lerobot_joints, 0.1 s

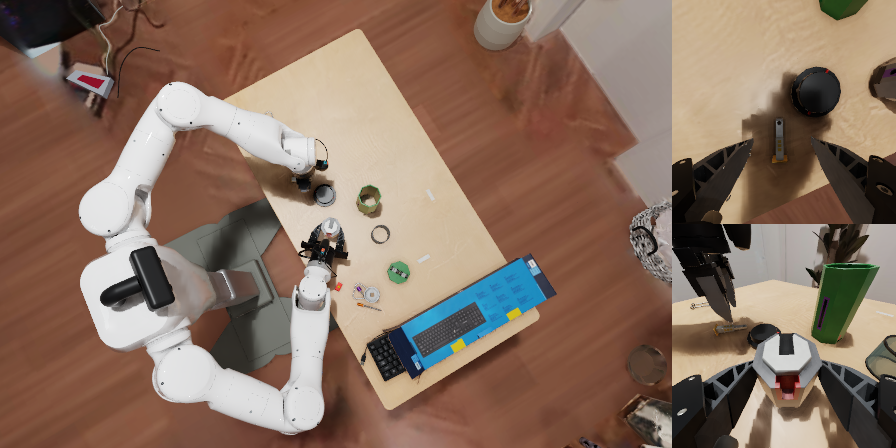R joints -31 -42 -11 -101 66 1 -11, 448 1 53, 55 67 -50, 77 -64 -1, 60. L joints -2 -50 30 -85 -130 56 29, 447 194 59, 1 -2 -100, -40 -91 1, 71. Camera 388 -162 1407, 6 12 -99, 90 -43 0
{"right_j1.pos": -31.4, "right_j2.pos": -41.9, "right_j3.pos": -11.2, "right_j4.pos": -100.6, "right_j5.pos": 66.3, "right_j6.pos": 0.8, "right_j7.pos": -10.9, "right_grip.pos": 72, "left_j1.pos": -2.4, "left_j2.pos": -49.6, "left_j3.pos": 29.6, "left_j4.pos": -84.7, "left_j5.pos": -129.6, "left_j6.pos": 55.8, "left_j7.pos": 29.2, "left_grip.pos": 85}

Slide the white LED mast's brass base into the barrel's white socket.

{"right_j1.pos": -31.4, "right_j2.pos": -41.9, "right_j3.pos": -11.2, "right_j4.pos": -100.6, "right_j5.pos": 66.3, "right_j6.pos": 0.8, "right_j7.pos": -10.9, "right_grip.pos": 55, "left_j1.pos": -2.5, "left_j2.pos": -50.9, "left_j3.pos": 30.9, "left_j4.pos": -83.2, "left_j5.pos": -130.3, "left_j6.pos": 55.6, "left_j7.pos": 29.2, "left_grip.pos": 86}
